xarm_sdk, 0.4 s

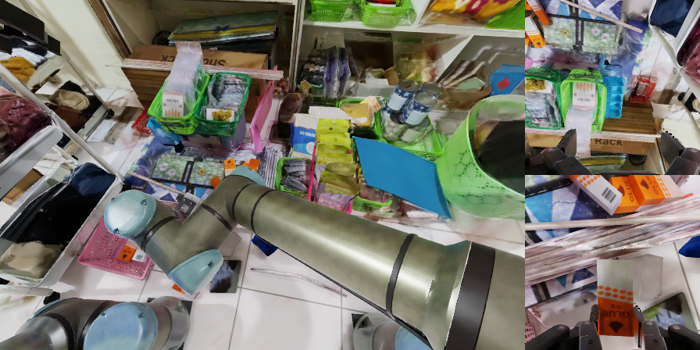R 227 222 127, 14 -3 -99, -39 -92 -3, 35. L 440 441 551, 55 0 -84, -1 100 0, 87. Camera 77 0 750, 51 6 -86, 7 -100 -3
right.set_servo_cartesian([227.2, 221.8, 127.5, -178.3, -7.9, -23.1])
right.set_gripper_position(336)
left.set_servo_cartesian([440.0, 440.7, 550.9, 180.0, 33.2, -179.7])
left.set_gripper_position(846)

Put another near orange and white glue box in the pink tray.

right.set_servo_cartesian([227.6, 360.3, 139.5, -179.6, -8.0, -16.0])
right.set_gripper_position(335)
left.set_servo_cartesian([439.8, 440.7, 550.7, 179.9, 33.3, -179.7])
left.set_gripper_position(847)
